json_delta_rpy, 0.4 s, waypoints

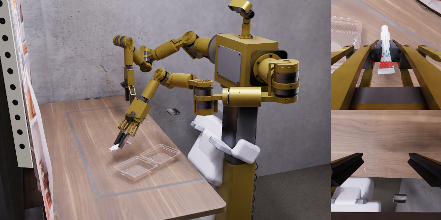R 428 -462 90, 0 0 -100, 2 -100 0, 91. L 623 68 92, 58 14 -80, 46 -87 18, 16. Camera 981 1677 856, -32 -88 -34, -94 34 0

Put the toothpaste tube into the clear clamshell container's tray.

{"right": {"rotation": {"roll": 0.1, "pitch": 0.0, "yaw": 0.1}}, "left": {"position": {"x": -25.9, "y": 131.6, "z": -1.1}, "rotation": {"roll": -0.8, "pitch": 1.1, "yaw": 33.4}, "grip": 0.01}}
